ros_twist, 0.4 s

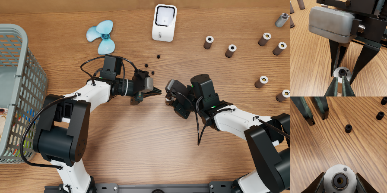R 323 -39 45, 38 62 -69, 86 -51 2, 30. L 330 9 103, -4 -94 -35, -100 5 -1, 3. Camera 33 29 902, 33 3 -94, -1 -100 -4

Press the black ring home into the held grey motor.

right_twist: {linear: {x: 0.001, y: 0.000, z: 0.001}, angular: {x: 0.00, y: 0.01, z: -0.01}}
right_gripper: {position: 0.018}
left_twist: {linear: {x: 0.000, y: 0.000, z: 0.000}, angular: {x: 0.00, y: 0.00, z: -0.02}}
left_gripper: {position: 0.002}
